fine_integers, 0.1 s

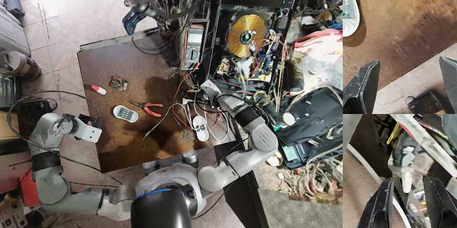R 272 -263 16, 23 10 -97, 40 -91 1, 26. L 272 241 102, -12 -13 -98, -80 60 2, 54. Camera 199 -59 705, 8 -3 -100, -26 -96 1
27193,-26273,1576,-30034,-6362,-3861,2647,27220,24114,10216,13360,-26612,953,5376

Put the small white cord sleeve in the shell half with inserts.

27124,-26186,1476,-30040,-6353,-3856,2042,27232,24141,10244,13373,-26620,966,5437
